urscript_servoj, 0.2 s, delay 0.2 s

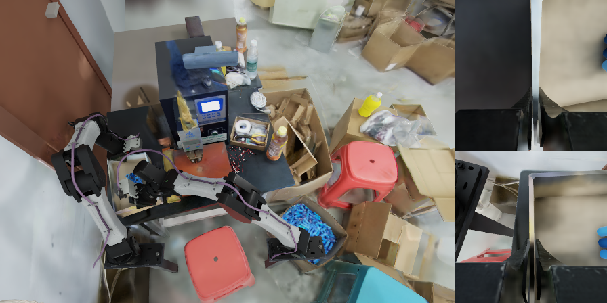R joints 66 138 111 -14 -35 -23, 168 291 73, -27 80 -54, 96 29 -4, 5. L joints 17 124 99 -71 20 102, 387 390 49, 1 -36 -93, -99 -10 3, 5. Camera -116 -46 951, 50 -1 -87, -4 -100 -1
servoj([1.1515, 2.4106, 1.9431, -0.2468, -0.6024, -0.4044]) # right
rq_move(239) # right
servoj([0.2949, 2.1641, 1.7233, -1.2329, 0.3522, 1.7755]) # left
rq_move(240) # left

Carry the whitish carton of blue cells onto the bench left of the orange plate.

servoj([1.1516, 2.4694, 1.9404, -0.1361, -0.5562, -0.3787]) # right
rq_move(255) # right
servoj([0.2899, 2.2039, 1.7311, -1.2008, 0.3434, 1.8110]) # left
rq_move(255) # left
